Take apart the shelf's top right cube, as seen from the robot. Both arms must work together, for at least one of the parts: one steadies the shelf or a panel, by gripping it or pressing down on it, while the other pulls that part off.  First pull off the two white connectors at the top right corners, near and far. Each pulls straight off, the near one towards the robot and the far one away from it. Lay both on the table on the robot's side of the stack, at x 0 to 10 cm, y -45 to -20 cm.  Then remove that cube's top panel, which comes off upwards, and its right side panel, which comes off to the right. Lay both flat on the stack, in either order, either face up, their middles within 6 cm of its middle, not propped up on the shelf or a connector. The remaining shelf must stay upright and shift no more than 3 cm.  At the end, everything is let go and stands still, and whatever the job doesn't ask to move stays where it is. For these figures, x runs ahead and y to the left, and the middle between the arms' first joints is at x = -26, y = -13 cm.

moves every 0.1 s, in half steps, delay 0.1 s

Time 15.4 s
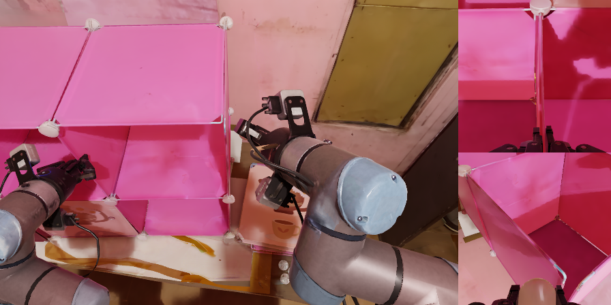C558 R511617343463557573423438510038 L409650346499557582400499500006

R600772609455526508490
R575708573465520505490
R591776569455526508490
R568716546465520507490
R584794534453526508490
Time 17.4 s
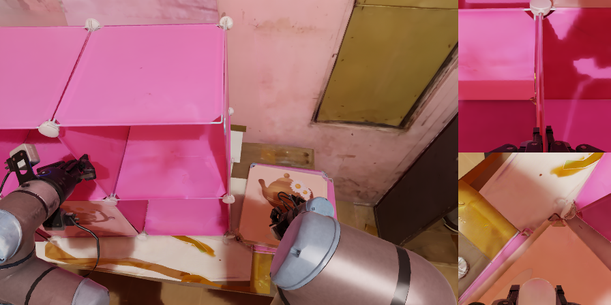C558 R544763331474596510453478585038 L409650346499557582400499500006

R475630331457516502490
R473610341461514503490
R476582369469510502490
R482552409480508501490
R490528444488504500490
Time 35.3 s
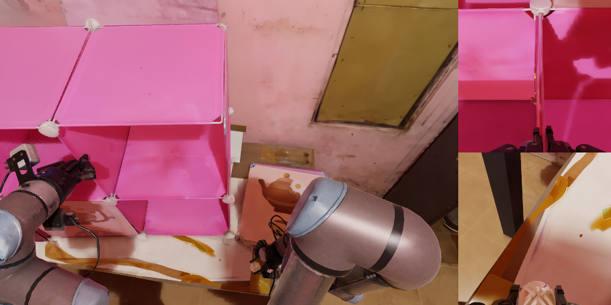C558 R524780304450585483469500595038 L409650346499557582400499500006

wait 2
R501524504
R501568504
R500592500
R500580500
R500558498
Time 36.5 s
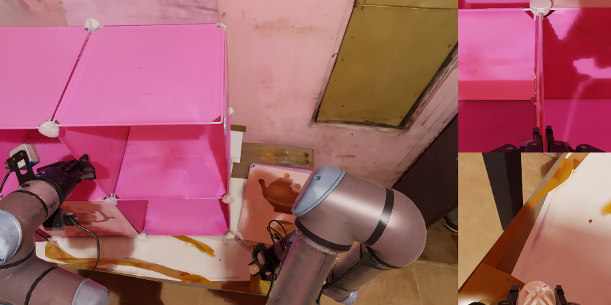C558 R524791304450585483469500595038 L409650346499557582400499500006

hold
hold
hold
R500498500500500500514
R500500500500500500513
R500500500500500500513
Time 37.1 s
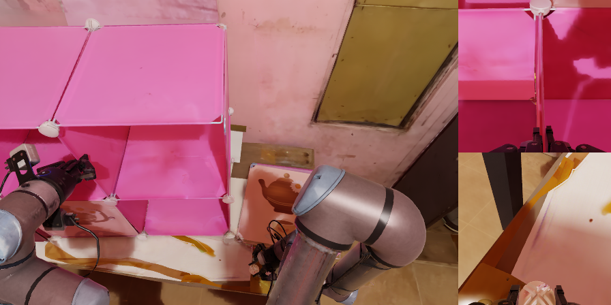C558 R524791304450585483469501595038 L409650346499557582400499500006

R500500500500500500513
R500500500500500500509
R500500500
R500500502
R500500502
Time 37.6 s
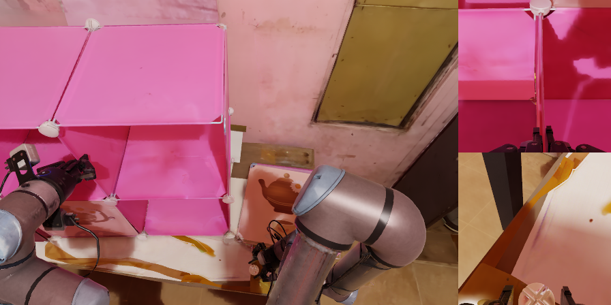C558 R524791304450585483469501595050 L409650346499557582400499500006

R500500502
R500500500
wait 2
R500472500
R500446500
R494402503508502501500
R485366506518504502500
R476340511528506504500
R468324514538508505500
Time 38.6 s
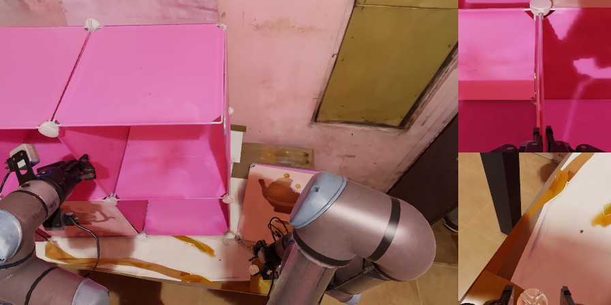C558 R523781305449585486470497595050 L409650346499557582400499500006

R472362510532506504500
R470358510534506505500
R468354512536508503500
R464336515542508504500
R461322517546510504500
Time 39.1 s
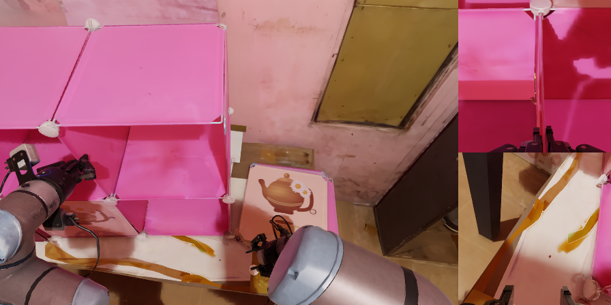C558 R519758307447585504474480594050 L409650346499557582400499500006

R470362512536508505500
R468358512536508505500
R468354512538508505500
R464338515542508506500
R461324519546508504500
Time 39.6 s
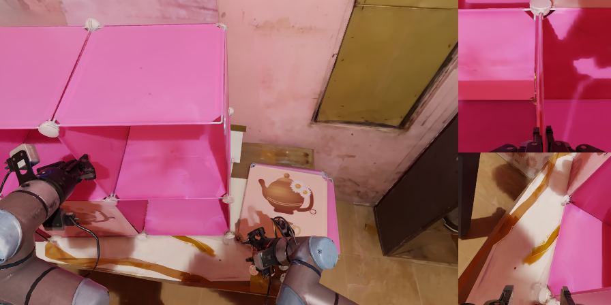C558 R514734309446581523478460589050 L409650346499557582400499500006

R468362514536506503500
R467358518538508503500
R467350520540508503500
R464334525544510506500
R460320529548510507500
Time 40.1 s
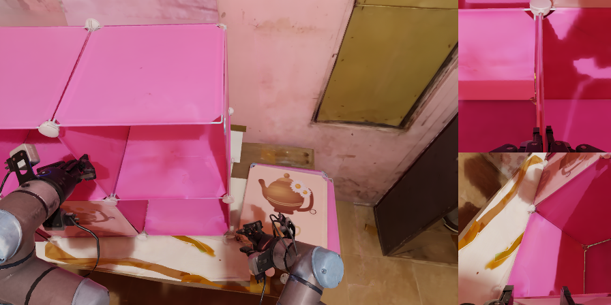C558 R509711312446573542483441579050 L409650346499557582400499500006

R469360522538508505500
R466356526540508505500
R466350528542508504500
R463334533548508505500
R458320539552510505500
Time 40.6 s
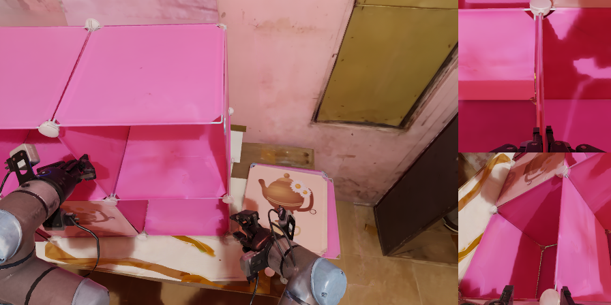C558 R504688317447560560488425565050 L409650346499557582400499500006

R468358530540508503500
R465354532542508506500
R463350533544508506500
R460336539550510507500
R458322545554510505500
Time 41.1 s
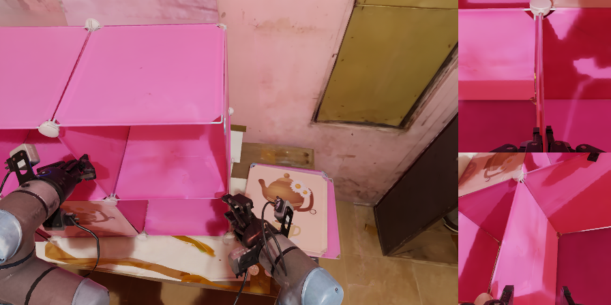C558 R498664322449543574492412546050 L409650346499557582400499500006

R467360534542508506500
R465356536544508506500
R465352538546508506500
R462338541548510507500
R462328543548510507500
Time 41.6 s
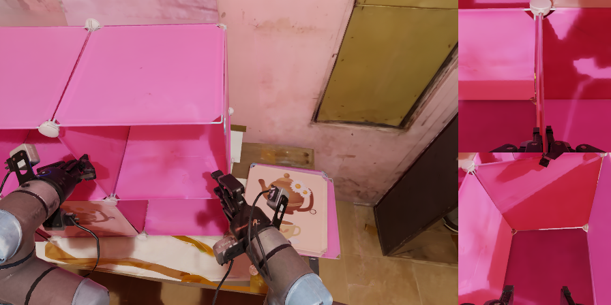C558 R493641328452522585496403524050 L409650346499557582400499500006

R466332540538508505500
R473340535528506504500
R477376533518504502500
R479410535510502501500
R481442536
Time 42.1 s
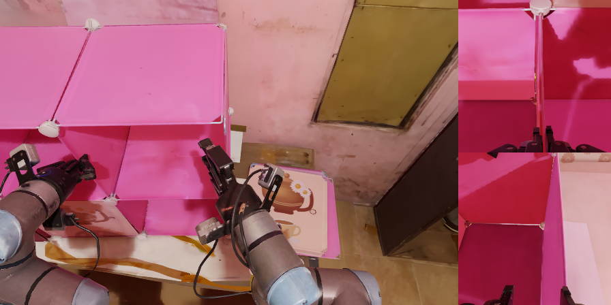C558 R488617333455505589499400505050 L409650346499557582400499500006

R483462536
R483474534
R485480532
R486484528
R488490527
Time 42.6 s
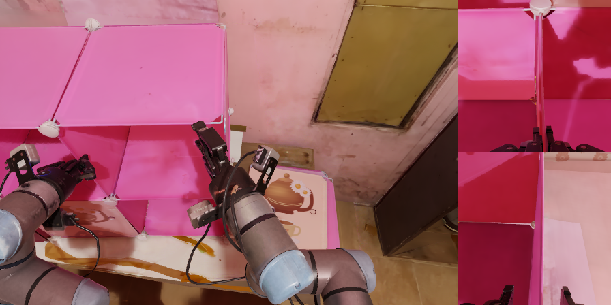C558 R485611338455504589499400504050 L409650346499557582400499500006

R489494525
R491498525
R491500523
R491500521
R491502519
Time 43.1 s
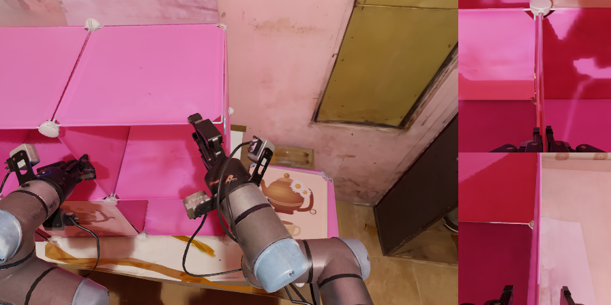C558 R484610342455504589499400504050 L409650346499557582400499500006

R494502517
R494502515
R494500513
R494500513
R496500512
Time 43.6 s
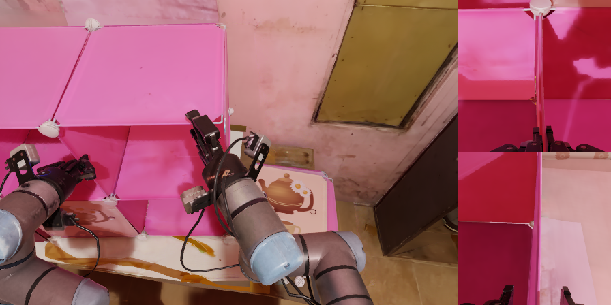C558 R482610344455504589499400504050 L409650346499557582400499500006

R496500512
R497502510
R497502510
R497502510
R497502510
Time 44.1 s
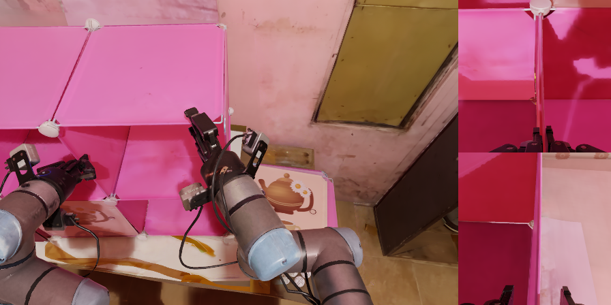C558 R482610346455504589499400504050 L409650346499557582400499500006

R497500510
R497500510
R497500510
R497500510
R497502508
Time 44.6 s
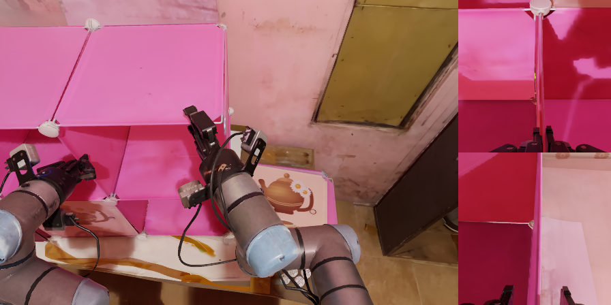C558 R481610347455504589499400504050 L409650346499557582400499500006

R499502506
R499502504
hold
hold
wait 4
R500500500500500500460
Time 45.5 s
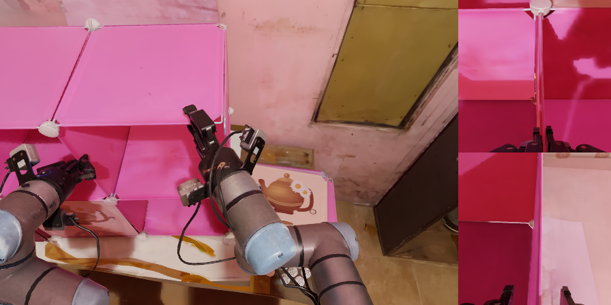C558 R481610348455504589499400504050 L409650346499557582400499500006

R500498500500500500460
R500498500500500500460
hold
R500500500500500500465
R500500500500500500481
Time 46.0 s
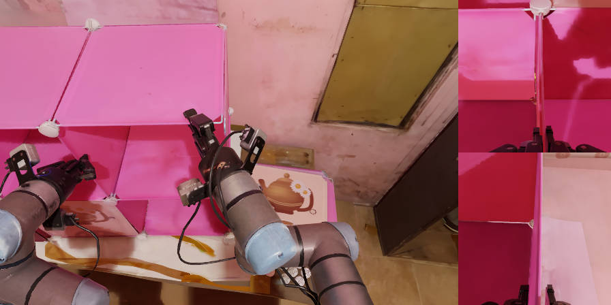C558 R481610348455504589499400504014 L409650346499557582400499500006

R500500500500500500490
R500500500500500500490
R500500500500500500494
R500500500500500500494
R500500500500500500495
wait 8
R500488500504500503495
R500478500506500503495
R502464500510500503494
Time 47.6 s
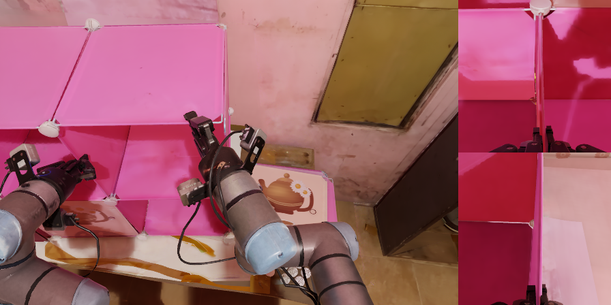C558 R481610348455504589499400504006 L409650346499557582400499500006

R504452499512500504494
R531434496512500504494
R556418492512500504494
R576412488510500503493
R584416489508500503494
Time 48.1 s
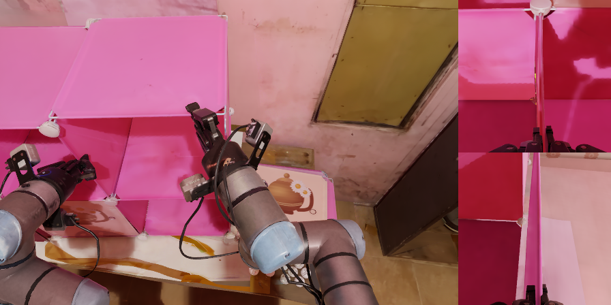C558 R484602347455498589501400499006 L409650346500557582400500500006

R566436491
R545458494
R525476495
R512488498
R506494499
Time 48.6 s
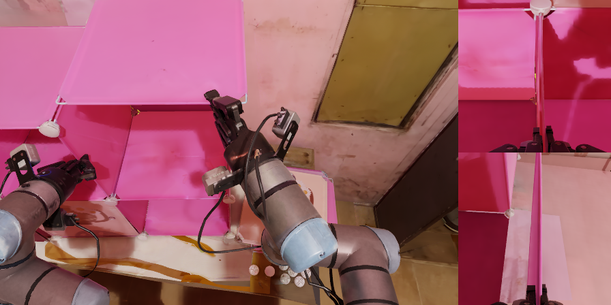C558 R493593346455495589502400496006 L409650346500557582400500500006

R504498499
hold
hold
hold
hold
